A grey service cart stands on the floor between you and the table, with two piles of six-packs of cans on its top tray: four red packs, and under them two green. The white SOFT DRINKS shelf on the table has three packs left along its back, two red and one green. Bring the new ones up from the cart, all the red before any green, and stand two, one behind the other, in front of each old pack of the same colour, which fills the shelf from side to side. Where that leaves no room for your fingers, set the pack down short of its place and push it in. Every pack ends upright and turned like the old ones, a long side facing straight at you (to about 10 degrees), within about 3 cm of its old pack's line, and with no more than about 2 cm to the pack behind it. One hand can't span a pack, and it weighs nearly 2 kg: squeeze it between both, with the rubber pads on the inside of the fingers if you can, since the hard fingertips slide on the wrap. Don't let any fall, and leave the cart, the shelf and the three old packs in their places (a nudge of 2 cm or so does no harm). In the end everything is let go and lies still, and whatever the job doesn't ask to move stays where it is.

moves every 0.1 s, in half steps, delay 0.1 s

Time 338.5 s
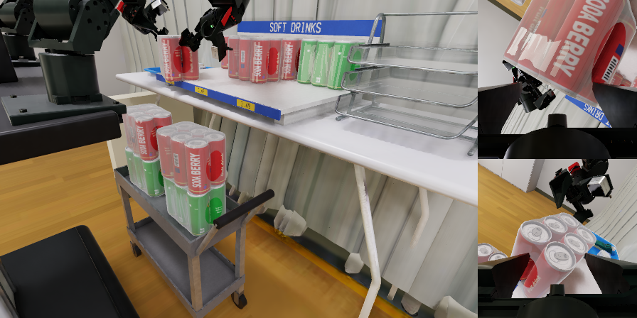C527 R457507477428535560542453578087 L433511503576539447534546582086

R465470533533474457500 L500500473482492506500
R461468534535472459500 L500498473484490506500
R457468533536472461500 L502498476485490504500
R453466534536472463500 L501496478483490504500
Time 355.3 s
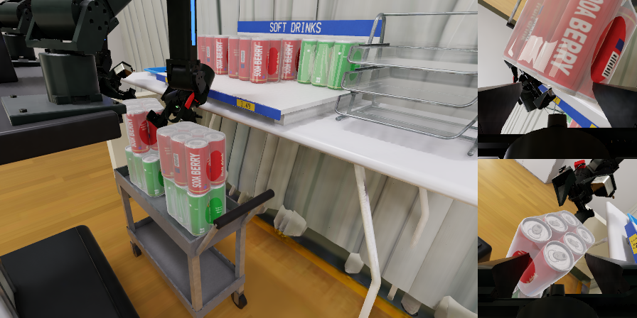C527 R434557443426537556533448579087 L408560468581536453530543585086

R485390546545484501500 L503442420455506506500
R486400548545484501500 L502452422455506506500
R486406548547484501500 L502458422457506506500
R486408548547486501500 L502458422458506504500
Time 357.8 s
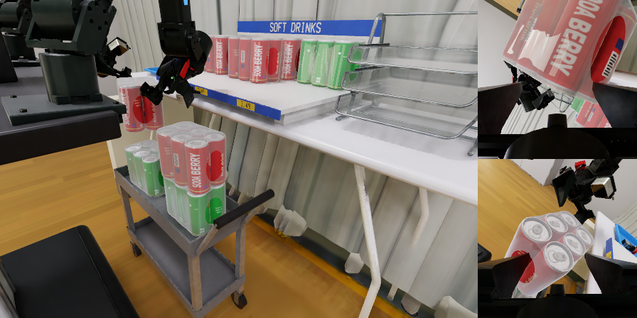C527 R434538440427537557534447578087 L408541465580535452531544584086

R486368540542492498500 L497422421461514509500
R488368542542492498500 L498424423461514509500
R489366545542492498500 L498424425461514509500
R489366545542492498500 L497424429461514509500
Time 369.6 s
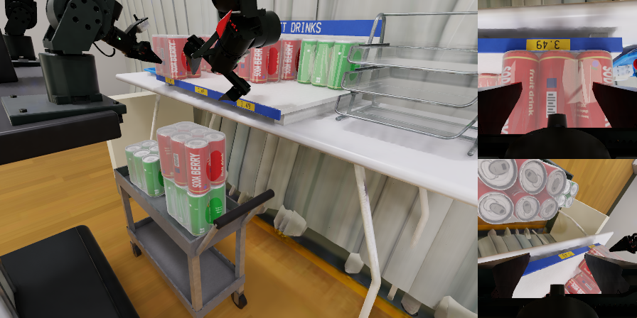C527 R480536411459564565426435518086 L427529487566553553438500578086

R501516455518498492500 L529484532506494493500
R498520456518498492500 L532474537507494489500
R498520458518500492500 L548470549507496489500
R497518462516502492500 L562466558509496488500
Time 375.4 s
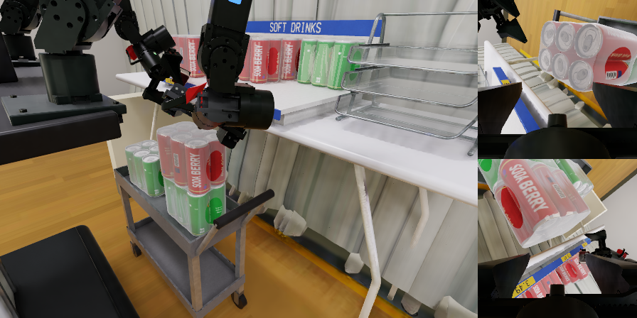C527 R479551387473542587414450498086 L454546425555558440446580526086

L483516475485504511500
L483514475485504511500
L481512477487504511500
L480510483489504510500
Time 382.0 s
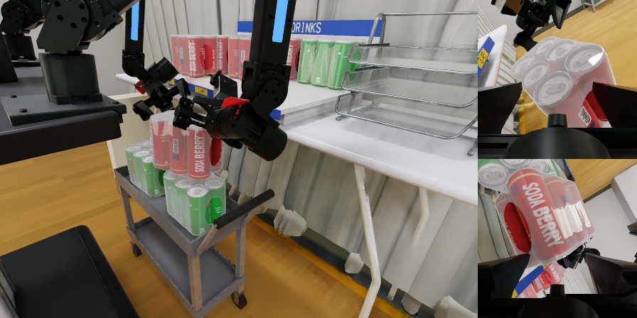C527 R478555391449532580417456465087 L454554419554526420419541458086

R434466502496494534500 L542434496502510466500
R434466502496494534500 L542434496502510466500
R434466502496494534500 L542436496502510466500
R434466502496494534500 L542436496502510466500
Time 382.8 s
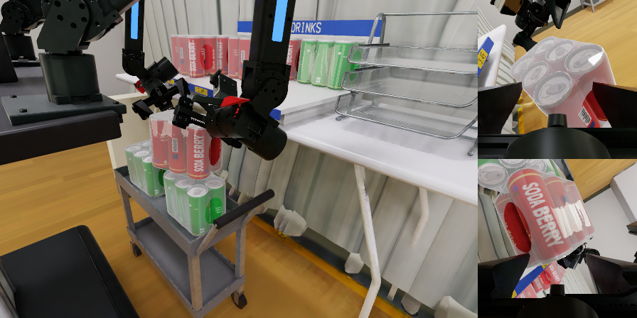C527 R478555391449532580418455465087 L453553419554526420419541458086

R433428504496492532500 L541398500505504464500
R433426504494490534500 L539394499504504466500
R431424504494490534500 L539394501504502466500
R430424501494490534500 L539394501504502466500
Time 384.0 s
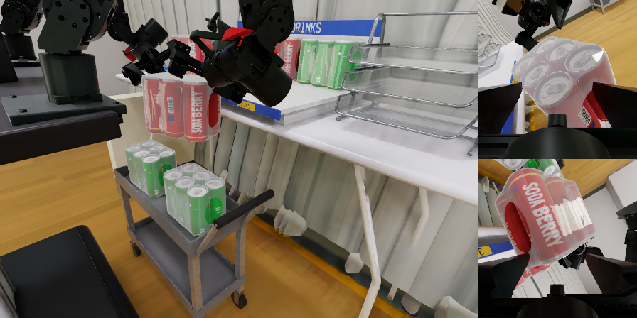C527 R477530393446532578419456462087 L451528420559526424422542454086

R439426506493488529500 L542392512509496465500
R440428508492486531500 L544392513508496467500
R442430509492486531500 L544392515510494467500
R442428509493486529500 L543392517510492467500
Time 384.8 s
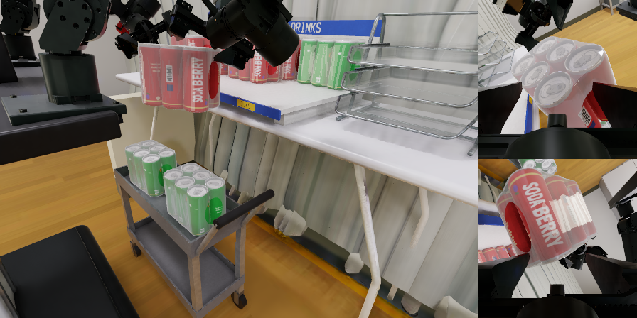C527 R478513397443532576420456458087 L451511421563527427425542449086

R453434515493486527500 L551398527512490468500
R458438521494486525500 L556400530512490468500
R461438524496488524500 L559402535512488466500
R463442526496490526500 L561406536512488466500
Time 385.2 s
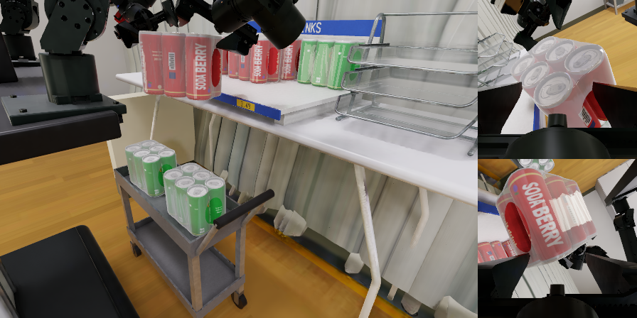C527 R480507399440532573422457455087 L452506423565527429426542447086

R464444528496492526500 L561408536512490468500
R466448531495492528500 L563412538512490468500
R465450533495492528500 L563416538514490468500
R465452535497492528500 L563418538514490468500
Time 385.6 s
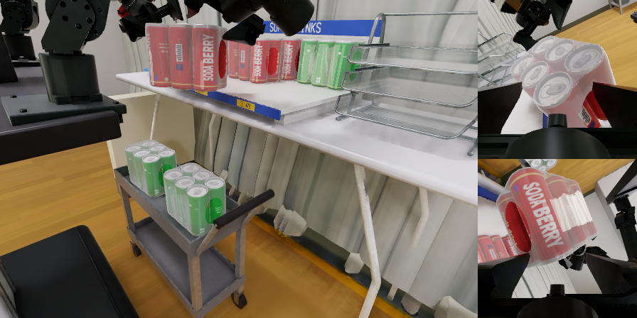C527 R483503403439533572422458453087 L455502426567527430427541446086

R467452535497494528500 L563420538514490468500
R466452537497494528500 L563422538514492466500
R466450539499494529500 L563422538514492466500
R466452539499494529500 L563424536514492466500
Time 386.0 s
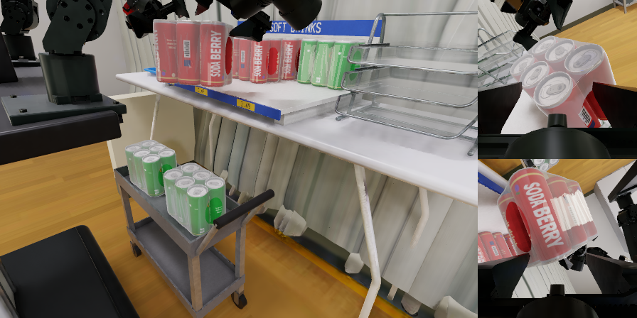C527 R486502407438534571423458453087 L458501429568527432428541444086

R465452541501496529500 L563426536514492468500
R465452543501496529500 L563426536514494468500
R464450545501496529500 L563426536514494466500
R462450546503496530500 L561428536516494467500
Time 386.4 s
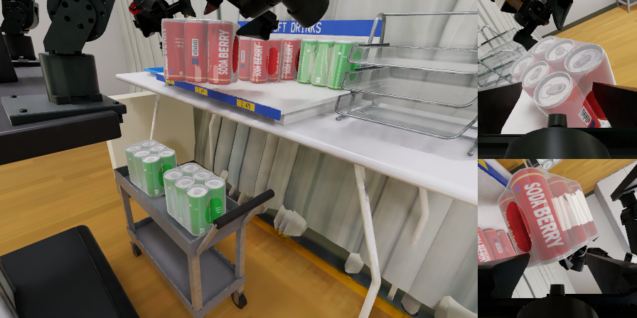C527 R491501411438534570423458452087 L462500433569527433428540443086

R462450546503496530500 L562428534516494467500
R462448548503496530500 L562428534516492467500
R461448550505496530500 L562428534516492467500
R459450550505496530500 L562430532516494467500
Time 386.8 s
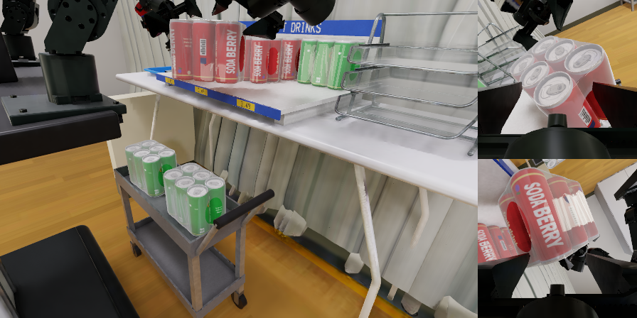C527 R495501415437535570423459451087 L465500437570527434429541442086

R459450550505496532500 L562430532514494468500
R457450551505494532500 L562432534516492469500
R456450553507494532500 L560432533516492469500
R454452553507496531500 L560434531516492467500
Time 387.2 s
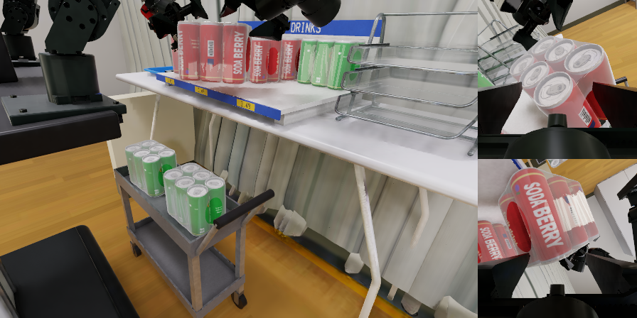C527 R499502420436535569424459450087 L469501440571527435430541441086

R454454555507496531500 L562436532516492467500
R453456557507494531500 L564438532516490467500
R451460556507494531500 L564438534516490467500
R446460551505494530500 L560438531516490467500
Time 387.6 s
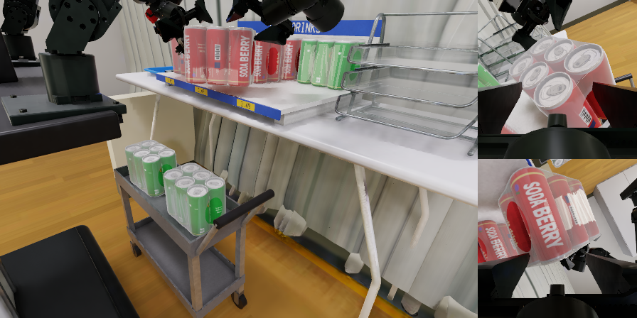C527 R502505423435535568424459449087 L472504443572527436431541440086

R443460548505494530500 L559436529517490465500
R440460543505496530500 L557436526517490465500
R439462541505496530500 L555438526518492467500
R440460537505498530500 L552438525518494469500
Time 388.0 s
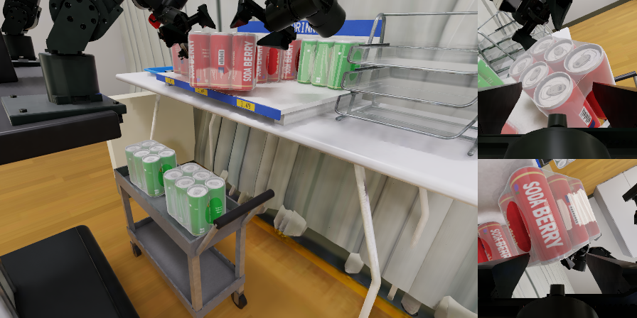C527 R504508425435535567424459449087 L473507445573527437432540439086

R440458535505498530500 L548440524517496471500
R441456533506500528500 L546442523517498471500
R443458531504500526500 L544446523517500473500
R448466528503502523500 L540456522516500477500
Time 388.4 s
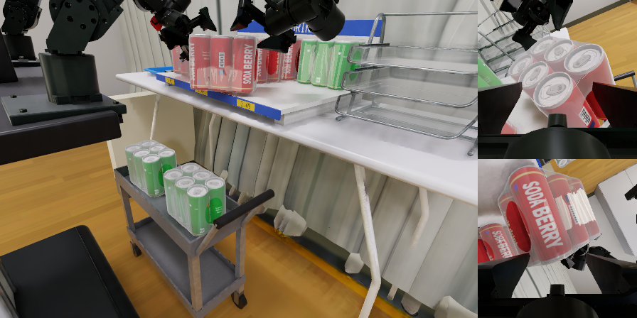C527 R504509426436534569424458450087 L474508445572526435431540440086

R450470527503502523500 L538466524517500480500
R450470527503500523500 L538464522517498480500
R453472526503498521500 L536466521515498481500
R455472524504498519500 L534468521512498482500
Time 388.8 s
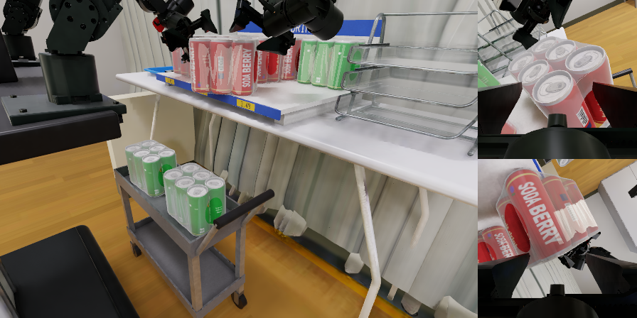C527 R503510426438535571423457453087 L474509447570527433429540442086

R456474522502498519500 L532472520514498483500
R458478521500498516500 L530478520514498485500
R458482519500498516500 L530482522513498487500
R459486517500498516500 L527488523515498489500
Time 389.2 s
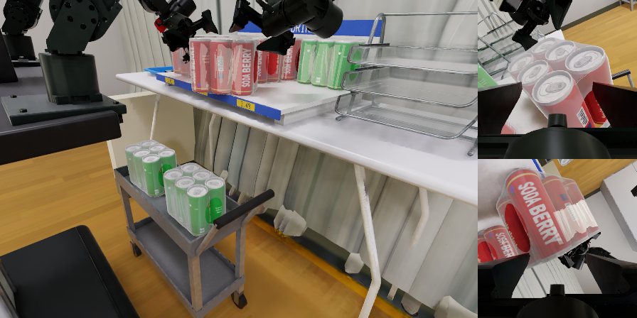C527 R503510426440535572422457455087 L474509447568526431428539443086

R459484517500496516500 L527488523515496489500
R461484517498496516500 L527488523515494489500
R461484517498496516500 L528486521515492489500
R461484517500494516500 L528486521517492490500
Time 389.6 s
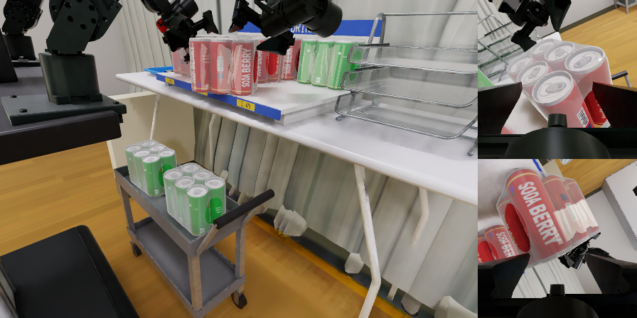C527 R503510426441534573421458456087 L474510447566525429426539445086

R461486517500494516500 L528486521517492490500
R459486515500494516500 L526488521517492490500
R459484515500494516500 L526488521515492489500
R459484517500494516500 L528486521515492489500
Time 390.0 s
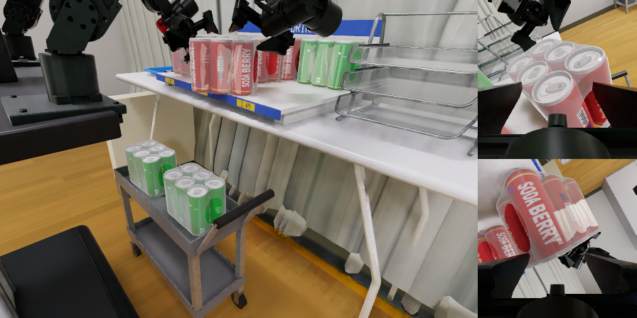C527 R503510426441535573421457456087 L474510447566525429426539445086

R461484517500494516500 L528486521515492487500
R455482518502498517500 L524482518522502487500
R450480521504502519500 L522476518528514486500
R443474523505506522500 L521472515535524484500
R439470524506506524500 L518468509536530480500
R432466525508506525500 L518466502536534478500
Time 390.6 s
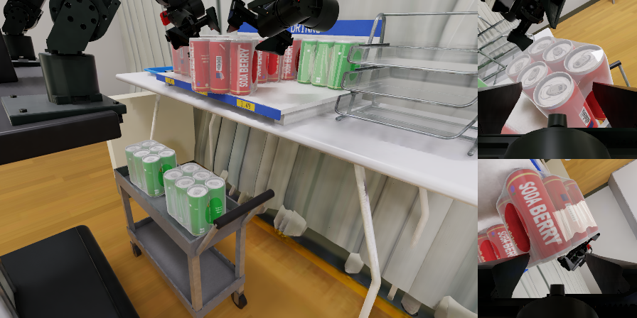C527 R502510426446534577418458461087 L475509449558533426421544457086

R426464525510504527500 L517462498534536477500
R422462524510500525500 L518462494532536477500
R420462524512496526500 L519464488530536477500
R416462523513492524500 L520466484528534476500
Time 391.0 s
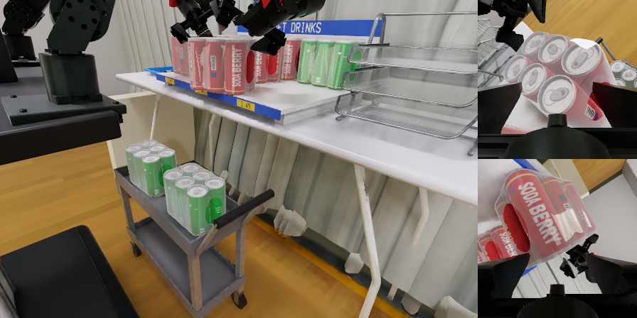C527 R498510426454534582415456470087 L475508452545548425416551482086

R412462524513490522500 L522466485528532476500
R412464522513490522500 L523468483527530476500
R412466522514488520500 L526470479525530475500
R407466529512486517500 L523472483523528473500
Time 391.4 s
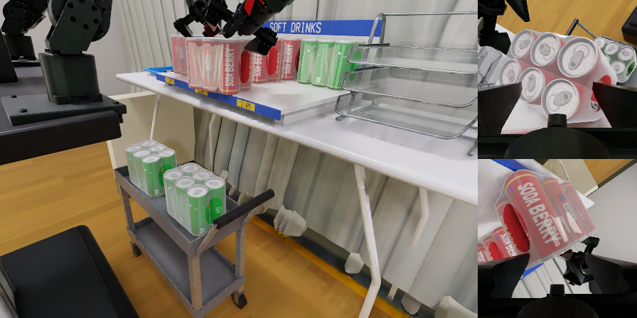C527 R494510427464535586413455481087 L474507454530566431417553515086

R401466536513484515500 L517474488522526470500
R394468540513482515500 L514476495525524467500
R389470543513480515500 L513476499525524463500
R388470545513480515500 L515476499524524461500
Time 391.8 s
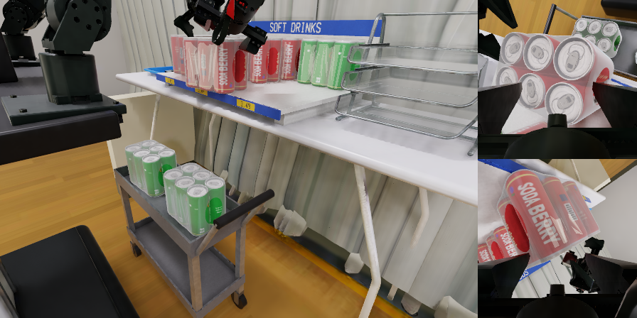C527 R489510431474537590410457492087 L471507458525578442424553538086

R388470545513480513500 L519476498523526458500
R388468545513480513500 L519474498521524458500
R389468543513478513500 L522474495519524457500
R414474533510480511500 L520482501514516468500
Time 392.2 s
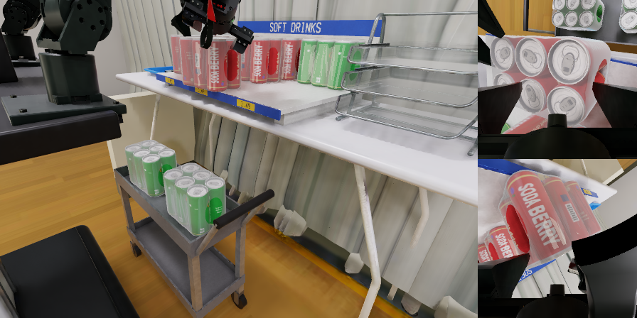C527 R483510437485537592409458502087 L467508463528586457436550558086

R439480520508484508500 L517488506511508480500
R471492509503492505500 L514492501505504489500
R497502503500502502500 L507498504503502495500
R506504499498506501500 L502500511505502497500
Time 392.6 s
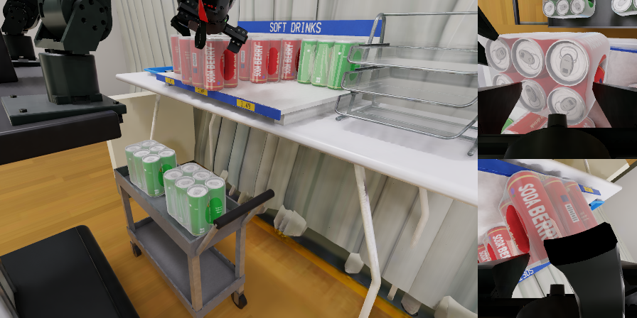C527 R481510439488538592409458505087 L466509466530587462441549564086

R518506494498510500500 L496500516506500499500
R524490494496510499500 L494494517
R527470498497510497500 L491490518
R516444504492514500500 L487476519501500504500
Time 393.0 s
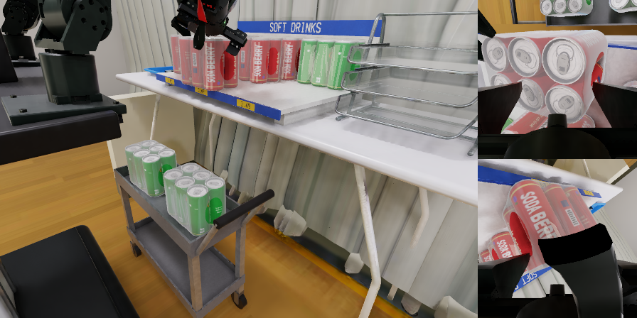C527 R482511438489541591411456509086 L465509467530588463442548566086

R501430506487518503500 L486462517501502506500
R497440505489516503500 L487470511499502506500
R474468512490512508500 L482480508499502506500
R454486522488510514500 L479478509
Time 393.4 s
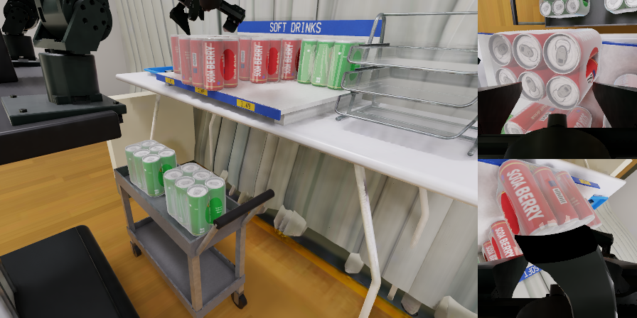C527 R480500438493546588413455517086 L464503470528588463441547566086

R441482529490510516500 L479472511
R466480523496508509500 L484478508
R467484517493512511500 L484478506
R453484515486516515500 L482476506
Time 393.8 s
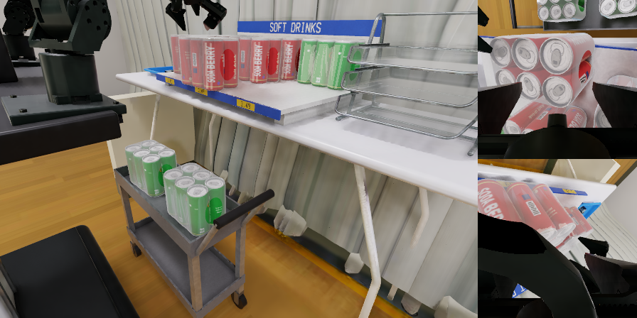C527 R469499442490552585418448522086 L460500472527589462441546566086

R445484515486514515500 L482476506
R455498506482520516500 L478478505
R464512495476528515500 L474476504
R489536487475532510500 L472478506
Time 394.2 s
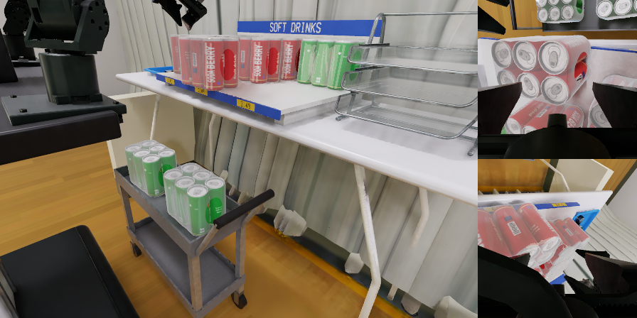C527 R456499442488562578426443534086 L457496473527589462441546566086

R512554482476534506500 L472482504
R522542487484528500500 L479488501
R519542498491522496500 L484490500
R519552507496522493500 L484492498501498496500
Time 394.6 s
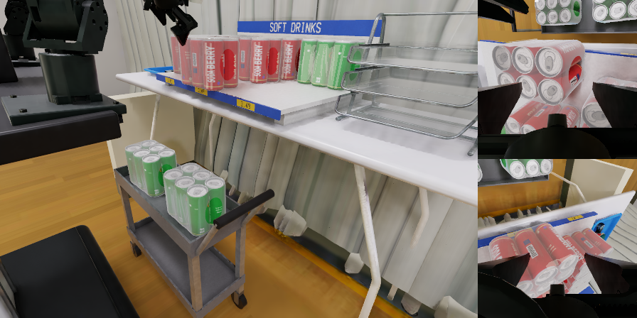C527 R455508438496574568435447554086 L452494473527589462441546566086

R521564507496522493500 L480494497
R520534511502518492500 L489492502
R519532515504516491500 L492494500503498495500
R517546516505516489500 L488498497503498495500
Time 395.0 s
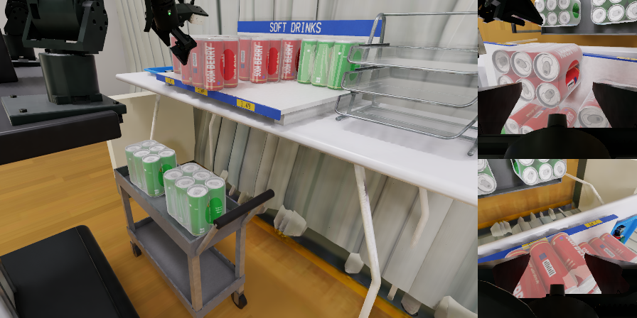C527 R456520437503578563439452563086 L449494473528588463441547566086

R514532512502514490500 L492496500501498494500
R523502522506510493500 L499494504
R535486533510508494500 L501494502
R539490534507506496500 L500494500
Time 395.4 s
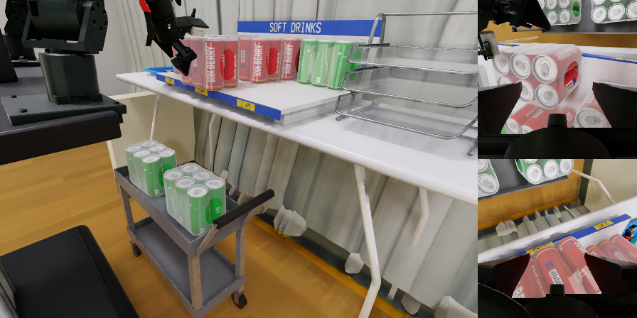C527 R456527438507579561440454566086 L448494473530588464442547566086

R535490533505504495500 L500494500
R536486531506504493500 L502494500
R537486527506506493500 L500496500
R542482529507508489500
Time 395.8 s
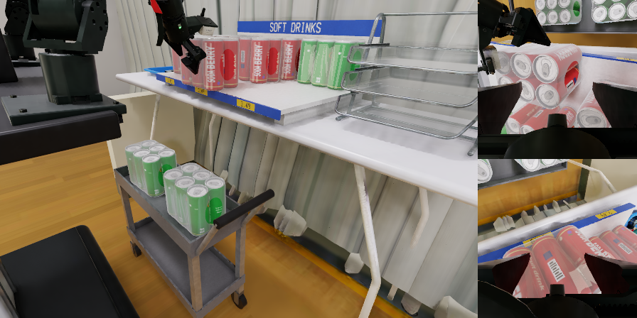C527 R462526443509577563441453566086 L448494473531588463442548566086

R550476531510512486500
R570472542512516484500
R585468549514518483500
R591466549515520481500
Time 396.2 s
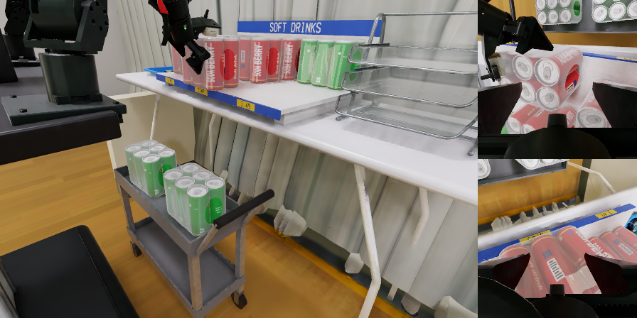C527 R464527446506578562440453565086 L448493472531588464442548566086

R581466540515520479500
R575466537513518481500
R571468538513516481500
R571468538513516481500
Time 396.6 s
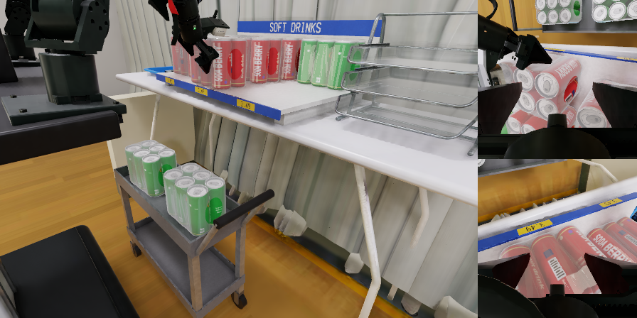C527 R470526450507578562441453566086 L448493473531588464442548566086

R570468535513516481500
R564468532512516482500
R562468532512516482500
R562468532512516482500
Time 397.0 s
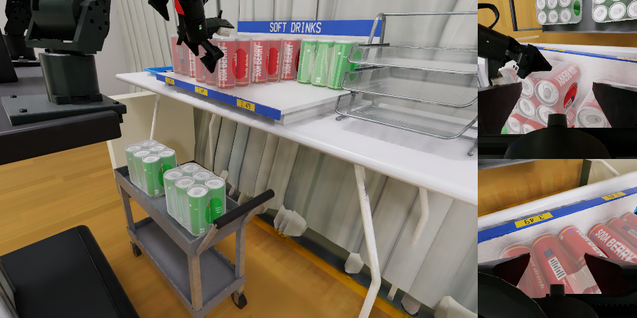C527 R473526452508578562441453566086 L448493473531588464442548566086

R564468532514514483500
R564468532514514483500
R559470529513514481500
R555470526513516481500
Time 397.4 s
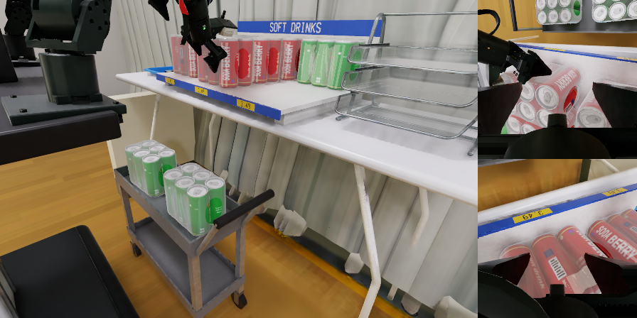C527 R475526454507578562441453566086 L448493473531588464442548566086

R552470523513516481500
R552470523513516481500
R552470523512516482500
R552470523512516482500
R552470523513516481500
R551470521513516481500
R551470521513516481500
R539474516510512484500
R525480508507510489500
R510488494503504495500 L500504498502502500500
R494496482500498500500 L499510494502506500500
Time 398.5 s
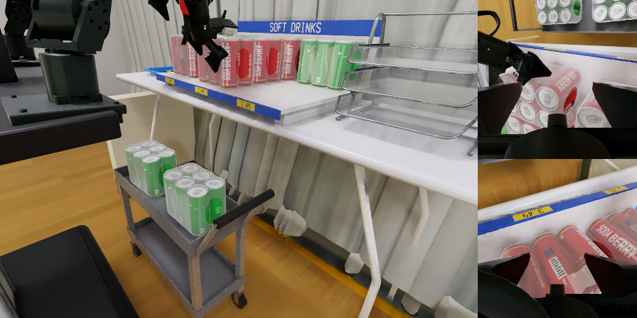C527 R475526454508578563441453566086 L448494473531588464442548566086

R501496469500496500500 L499528479507522504500
R518494459502494499500 L496546466511534505500
R528494451503496497500 L494558455514542503500
R523496448501494496500 L492562457514542503500
